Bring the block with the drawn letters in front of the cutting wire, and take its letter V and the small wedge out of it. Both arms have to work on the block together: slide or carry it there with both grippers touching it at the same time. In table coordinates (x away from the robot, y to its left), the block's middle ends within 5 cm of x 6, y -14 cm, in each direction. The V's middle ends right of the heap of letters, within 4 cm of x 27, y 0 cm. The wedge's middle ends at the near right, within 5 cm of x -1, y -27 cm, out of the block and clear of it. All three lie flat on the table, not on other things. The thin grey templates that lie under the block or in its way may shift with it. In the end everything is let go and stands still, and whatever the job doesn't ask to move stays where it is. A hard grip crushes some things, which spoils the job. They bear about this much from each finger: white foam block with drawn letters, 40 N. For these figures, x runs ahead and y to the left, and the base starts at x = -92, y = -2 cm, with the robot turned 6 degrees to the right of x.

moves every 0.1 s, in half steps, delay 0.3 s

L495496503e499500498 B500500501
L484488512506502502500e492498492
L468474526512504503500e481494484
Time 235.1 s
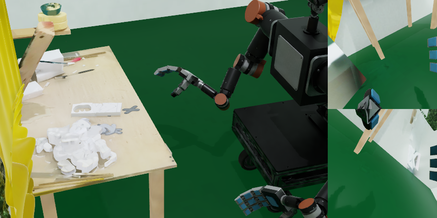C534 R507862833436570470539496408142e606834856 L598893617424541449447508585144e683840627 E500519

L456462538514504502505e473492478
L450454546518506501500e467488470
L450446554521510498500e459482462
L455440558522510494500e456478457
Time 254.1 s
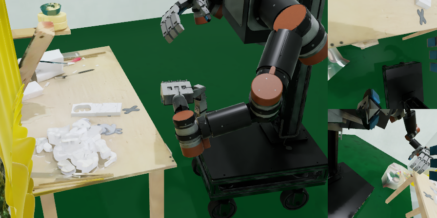C534 R533722737564557449574471561141e550748864 L520755615508599492442511581144e574708563 E500519

B521499497
B520499496
B520498496
B520498496
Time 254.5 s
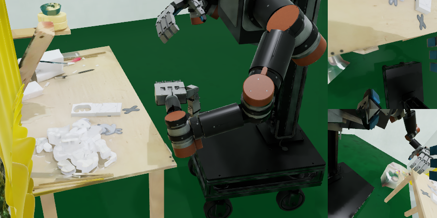C534 R528722736564557448574471560141e546748864 L514755614508599492443511581144e568708562 E500519

B521498496
B521499497
B521499497
B521499497
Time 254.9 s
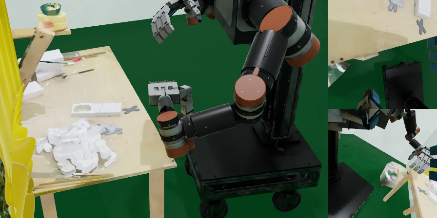C534 R524722736564557448575471560141e542748863 L508755614508599492443511582144e562708561 E500519

B521499496
B521499496
B521499496
B521498497
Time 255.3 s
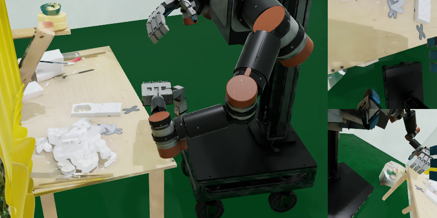C534 R519721735563557447575471559141e537748862 L503755613507599492444511582144e556708561 E500519

B520498497
B520498497
B520499496
B521499496
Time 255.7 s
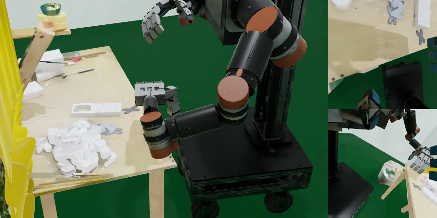C534 R514721735563557447575471559141e533748862 L497755613507599491444511582144e550708560 E500519

B521499497
B521499496
B521499496
B521499497
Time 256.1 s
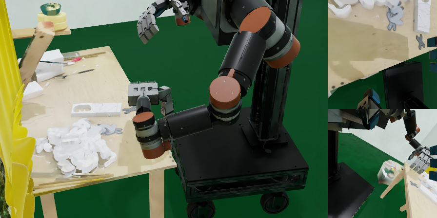C534 R509721734563557447576471559141e529748861 L491755613507599491445511583144e544708559 E500519

B521499497
B521498497
B521498497
B520498496
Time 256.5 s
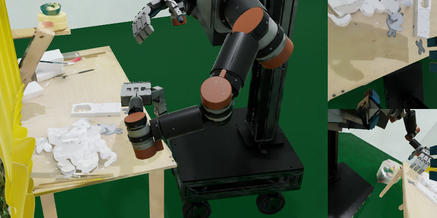C534 R504721734562557446576471558141e525748861 L486755612507599491445511583144e538708559 E500519

B520499496
B520499496
B521499497
B521499497
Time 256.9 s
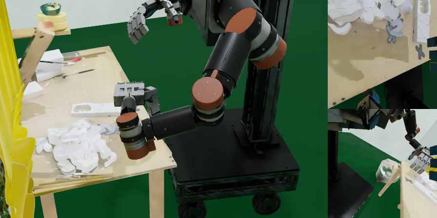C534 R499721734562557446576471558141e520748860 L480755612507599491446511583144e532708558 E500519

B521499497
B521499496
B521499496
B521498496
